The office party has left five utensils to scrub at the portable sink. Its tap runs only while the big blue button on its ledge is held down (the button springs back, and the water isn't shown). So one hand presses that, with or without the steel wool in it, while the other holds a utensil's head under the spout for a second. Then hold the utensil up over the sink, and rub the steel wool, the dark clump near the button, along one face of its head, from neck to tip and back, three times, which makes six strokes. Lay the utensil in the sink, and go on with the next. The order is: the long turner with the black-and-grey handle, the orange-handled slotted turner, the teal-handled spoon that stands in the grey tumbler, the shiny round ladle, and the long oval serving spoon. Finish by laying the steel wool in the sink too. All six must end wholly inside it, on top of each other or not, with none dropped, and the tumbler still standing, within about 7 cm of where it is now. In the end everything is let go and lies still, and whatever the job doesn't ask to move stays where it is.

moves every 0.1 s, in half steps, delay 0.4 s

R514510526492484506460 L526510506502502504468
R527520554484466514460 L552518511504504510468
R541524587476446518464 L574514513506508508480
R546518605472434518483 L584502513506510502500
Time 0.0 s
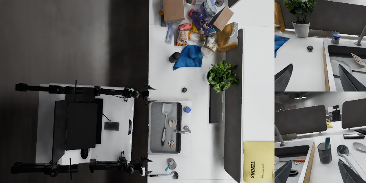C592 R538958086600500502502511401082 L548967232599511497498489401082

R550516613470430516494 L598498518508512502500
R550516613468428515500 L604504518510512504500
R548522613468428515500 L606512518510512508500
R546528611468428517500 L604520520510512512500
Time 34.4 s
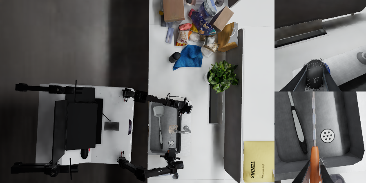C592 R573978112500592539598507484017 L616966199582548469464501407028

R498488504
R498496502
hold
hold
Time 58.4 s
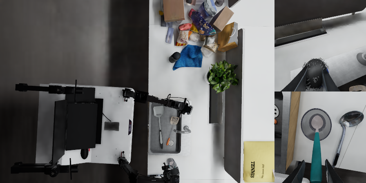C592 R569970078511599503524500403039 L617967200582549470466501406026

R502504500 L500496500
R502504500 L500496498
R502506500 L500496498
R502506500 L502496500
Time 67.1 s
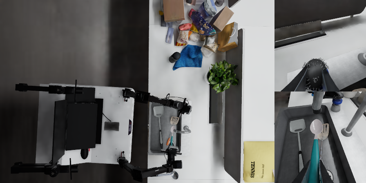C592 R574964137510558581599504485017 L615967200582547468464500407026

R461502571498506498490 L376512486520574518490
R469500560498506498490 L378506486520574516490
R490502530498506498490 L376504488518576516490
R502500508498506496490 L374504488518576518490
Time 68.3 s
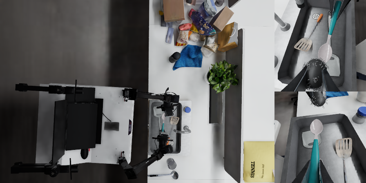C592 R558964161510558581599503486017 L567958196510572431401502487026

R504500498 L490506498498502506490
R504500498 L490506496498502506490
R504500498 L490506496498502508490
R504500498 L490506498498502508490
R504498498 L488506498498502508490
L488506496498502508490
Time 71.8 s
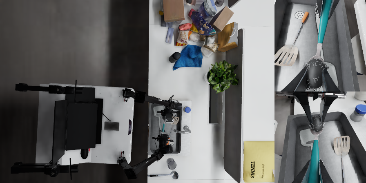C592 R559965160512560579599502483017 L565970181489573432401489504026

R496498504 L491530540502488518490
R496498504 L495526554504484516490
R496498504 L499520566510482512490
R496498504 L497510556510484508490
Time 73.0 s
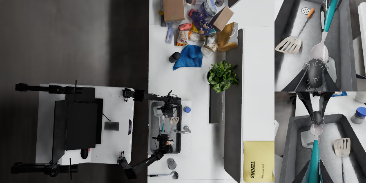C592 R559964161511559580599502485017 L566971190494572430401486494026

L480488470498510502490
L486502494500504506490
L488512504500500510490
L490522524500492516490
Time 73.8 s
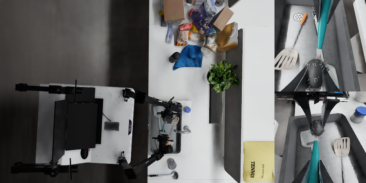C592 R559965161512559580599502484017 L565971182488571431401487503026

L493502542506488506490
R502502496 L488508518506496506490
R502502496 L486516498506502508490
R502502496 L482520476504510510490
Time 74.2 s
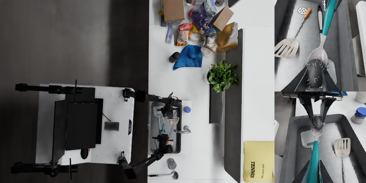C592 R559964161511559580599502485017 L566972190493572430401484494026

L481524460504514510490
L479512452502518506490
L479498448502518502490
L481492460500514502490
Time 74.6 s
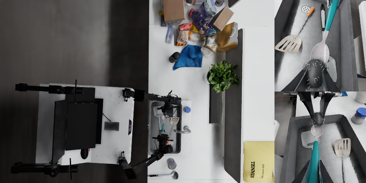C592 R559964161511559580599502485017 L566972190493572431401485494026

L482494480500508504490
L484500494500502506490
L486504496500502508490
L486504498500502508490
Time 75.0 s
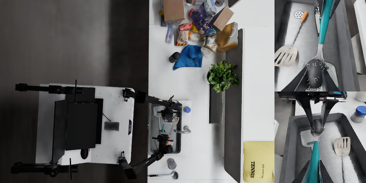C592 R559965161511559580599502484017 L565971180488573433401489505026

L486504498500502508490
L486504498500500508490
L486506498500500508490
L486506498500502508490
L486504498500502508490
L486504498500502508490
L486506498500500508490
L486506498500500508490
L486506498500500508490
L486504498500502508490
L486504498500502508490
L488484506500502508490
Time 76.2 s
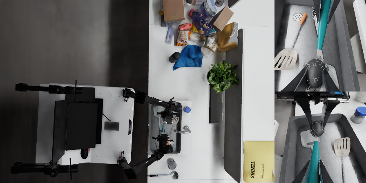C592 R559964161512559580599502484017 L565970180488573433401489506026

L490462516500500508490
R498526484502490500490 L520458526494480504490
R497552468504480502490 L549464535490458500490
R491582450506468504490 L579478533486438494490
R485598442508458504490 L592490527484430490490
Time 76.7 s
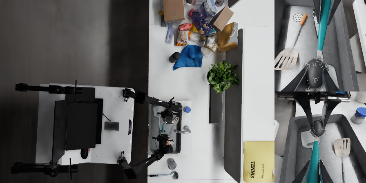C592 R559964161511558581599502485017 L565967180488573433401489506026

R479600440510452504490 L602498528484428488490
R477594442512452502490 L607500532484426488490
R475578454510460500490 L609502534484424486490
R475564464508470502490 L609504536484424486490
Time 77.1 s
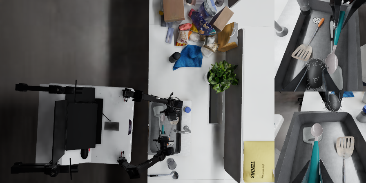C592 R559977152493553585600503506017 L580962188521568429405497469026

R480542480504482502490 L609510536484422486490
R486530490502492504490 L607516536484422484490
R488516496 L591526531486432488490
R490508496500500506490 L580526531488442490490
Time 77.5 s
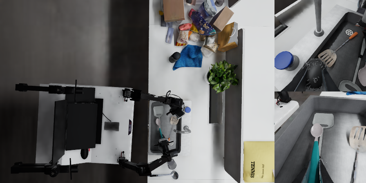C592 R557990145476549584596501527017 L597963193554560440425501434026

R490504496500500508490 L546516521492466494490
R488506496498500508490 L520510512498484498490
R488506496498500508490 L504502504
R488506494498502508490 L502506502
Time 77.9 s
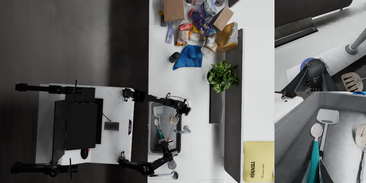C592 R557993144474548584595498531017 L615966199581549467461501408026

R488506494498502508490 L500506502
R488504496498500508490 L500506502
R490502496498500508490 L500508502
R490502496498500508490 L500508502
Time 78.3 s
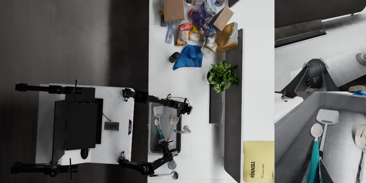C592 R557993144474548584595498531017 L617966200582548469465501406026

R488504496498500510490 L500508502
R488504494498500510490 L500506502
R488504494498500510490 L500506502
R488504496498502508490 L500508502
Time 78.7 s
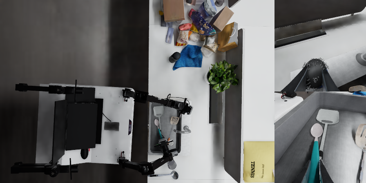C592 R557993144474548584595498531017 L617966200582548469465501406026

R488506496498502508490 L500506502
R488506494498502508490 L500506502
R490502496498500508490 L500506502
R488502496498500508490 L500506502
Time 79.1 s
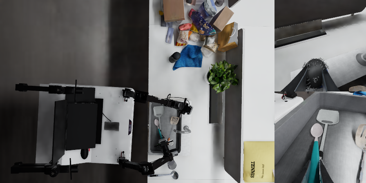C592 R557993144474548584595498531017 L617966200582548470465501406026

R488502496498500508522 L500508502
R488502494498500508522 L500506502
R488502494498500508518 L500506500
R488504494498500508500 L500506500
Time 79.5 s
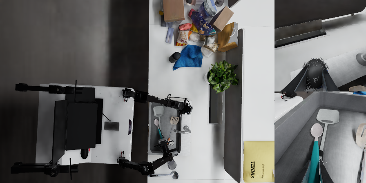C592 R557994144474548584595498531019 L617966200582548470465501406026

R488504494498502508500 L500506500
R488504494498502508500 L500506500
R490504494498500508500 L500504500
R490474476496508508500 L500504502
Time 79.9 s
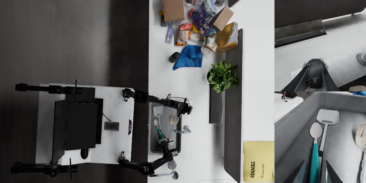C592 R556993144474547584595498531038 L617966200582548470465501406026

R491446460496514510500 L500504502
R489420430494528510500 L500504500
R485412410494538512500 L500504500
R480436386492556516500 L500506500
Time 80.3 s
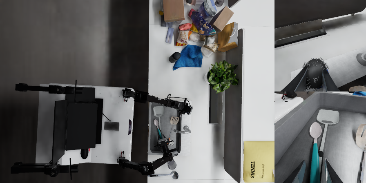C592 R556992144474547584595498530038 L617966200582548470465501406026

R474468372492570518500 L500504500
R474494366490578518500 L500504500
R478504364490580516500 L500504500
R478508366490580516500 L500504500
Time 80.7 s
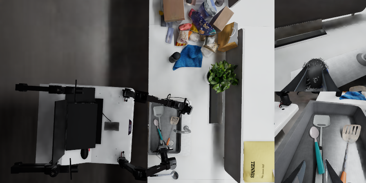C592 R556975129494548587600499507038 L617966200582548470465501406026

R476510366490582516500 L500504500
R476510366492582516500 L500504500
R474512364492582516500
R472514364494582516500
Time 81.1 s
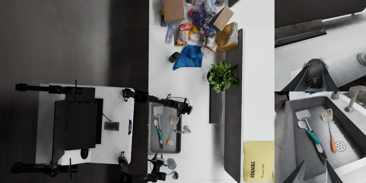C592 R552972104534552578591504458038 L617967200582548470465501406026

R472514362494582516500
R472532364496582514500
R472550366496580514500
R478568392496564512500
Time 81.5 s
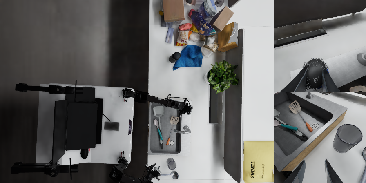C592 R549971079565558549558503419038 L617967200582548470465501406026

R483572416496548510500
R489552452498528508500
R492526476500516506500
R494512490500508504500
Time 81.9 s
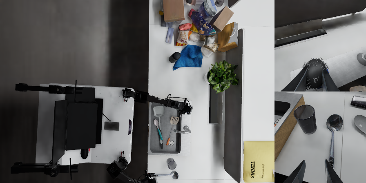C592 R545978056577562513515502401038 L617967200582548470465501406026

R490514494500506506500
R490514496500504506500
R490514496502504506500
R490516496502504506500
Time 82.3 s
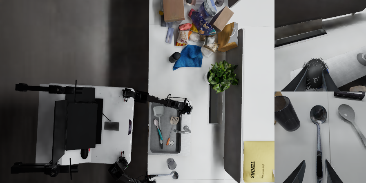C592 R545982051578563505505501400038 L617967200582548470465501406026

R490514498502504506500
R490514498502504506500
R490516498502504506500
R492516498502504506500
R492514498502504506500
R490514498500504506500
R494536496500504506500
R498556494502504506500
R504580490502502506500
R508588488
R508578490
R508562492
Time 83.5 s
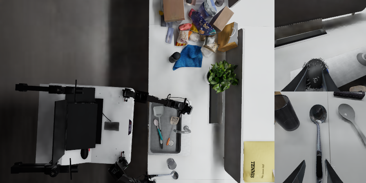C592 R545988051577563506506502400038 L617967200582548470465501406026

R504546492496504504500
R500540494498504504500
R496526494498506504500
R492518496500506506500
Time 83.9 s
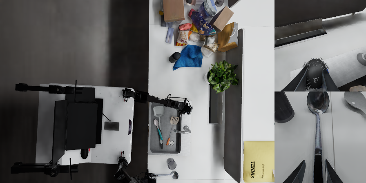C592 R548999050577563507507502400038 L617967200582548470465501406026

R490514496500506506500
R490514496502506506500
R490514496500506506500
R488514496500504506500
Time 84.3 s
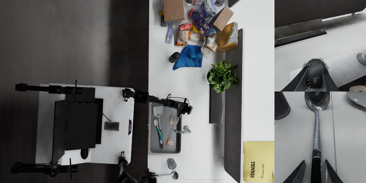C592 R549999050578563506507501400038 L617967200582548470465501406026

R488514496500504506500
R488516498502504508500
R490516498502504508500
R488514498502504506500
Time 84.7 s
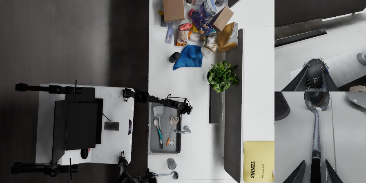C592 R549999050578563506507501400038 L617967200582548470465501406026

R488514498502504506500
R488514500502504506500
R490514500502504506500
R490514500502504506500
R488514498500504506462
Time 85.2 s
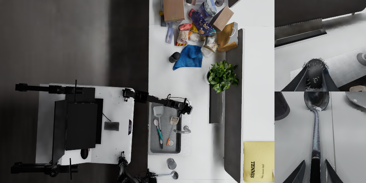C592 R549999050578563506507501400038 L617967200582548470465501406026

R488514498500504506462
R488514498500504506476
R488514498502504506482
R488514500502504506482
R490514500502504506482
R490514500502504506490
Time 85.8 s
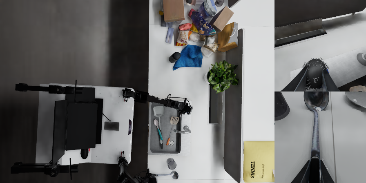C592 R549999050578563506507501400019 L617967200582548470465501406026

R490514500500504506490
R486482500500504506490
R484452498502504506490
R486414498
R486394500
R484386506
R482388508506500506490
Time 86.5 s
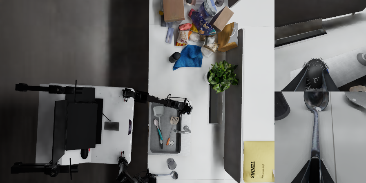C592 R548998050577564505505501400019 L617967200582548470465501406026

R480390508504500506490
R482388508504500504490
R486388518504492504490
R490388526502486506490
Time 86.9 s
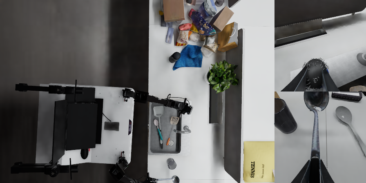C592 R547976048577564504505500400019 L617967200582548470465501406026

R501426554496468510490
R511464574492452516490
R517500586488444518490
R517512582486442518490
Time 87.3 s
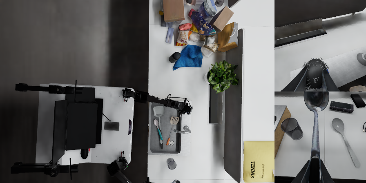C592 R545952049576565505508499400019 L617967200582548470465501406026

R517516578484444516490
R519516576482444516490
R521516580482444516490
R523516580482444516490
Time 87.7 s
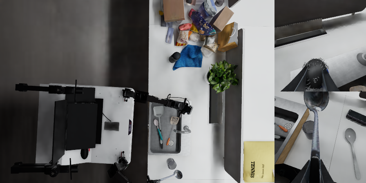C592 R549948064565571525541494409019 L617967200582548470465501406026

R529516586482444516490
R534516593482444516490
R546516601484448516490
R554516605484452516490
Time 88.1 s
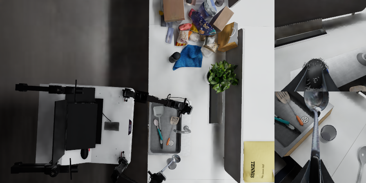C592 R554950080547580538572490432019 L617967200582548470465501406026

R560514607486456514490
R562514607486458514490
R553514589486466514490
R539514573488472512490
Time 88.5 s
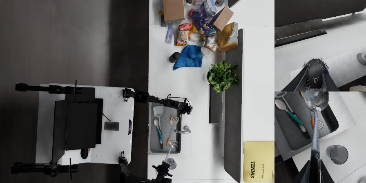C592 R564952100526587543592491463019 L617967200582548470465501406026

R513510534492484510490
R496506508494494508490
R490502492496500506490
R494502492
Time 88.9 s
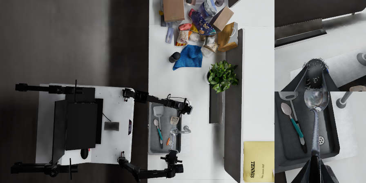C592 R577954120510591541599494488019 L617967200582548470465501406026

R494504494
R494504494
R494504494
R494504494
